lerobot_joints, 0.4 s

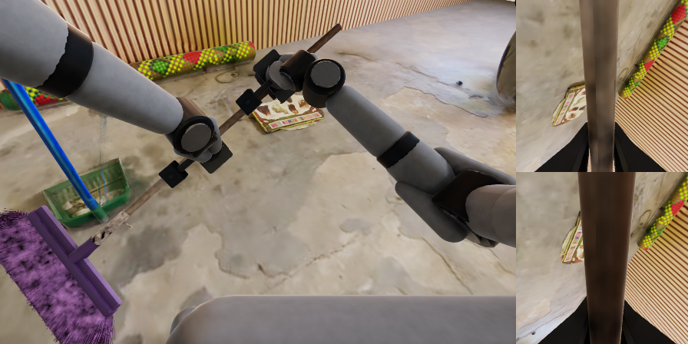R joints -35 13 -35 -103 -81 1 -72, 670 25 442, 73 11 -68, 45 66 60, 16. L joints -101 33 -120 -97 -87 -15 -43, 538 187 362, 77 22 -60, 35 63 69, 19. Torso joints 38. Base. Camera 64 60 758, 70 0 -72, 0 -100 0
{"right_j1.pos": -34.6, "right_j2.pos": 12.7, "right_j3.pos": -34.8, "right_j4.pos": -102.5, "right_j5.pos": -80.5, "right_j6.pos": 1.3, "right_j7.pos": -72.5, "right_grip.pos": 18, "left_j1.pos": -101.3, "left_j2.pos": 32.5, "left_j3.pos": -120.0, "left_j4.pos": -97.4, "left_j5.pos": -86.9, "left_j6.pos": -15.4, "left_j7.pos": -42.8, "left_grip.pos": 21, "t1.pos": 38.0, "forward.pos": 0.0, "left.pos": 0.0, "turn_left.pos": 0.0}

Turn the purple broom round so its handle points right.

{"right_j1.pos": -26.5, "right_j2.pos": 15.6, "right_j3.pos": -36.4, "right_j4.pos": -103.8, "right_j5.pos": -80.4, "right_j6.pos": 5.5, "right_j7.pos": -72.9, "right_grip.pos": 0, "left_j1.pos": -92.0, "left_j2.pos": 31.2, "left_j3.pos": -117.5, "left_j4.pos": -95.4, "left_j5.pos": -93.1, "left_j6.pos": -20.6, "left_j7.pos": -40.7, "left_grip.pos": 0, "t1.pos": 38.0, "forward.pos": 0.0, "left.pos": 0.0, "turn_left.pos": 0.0}
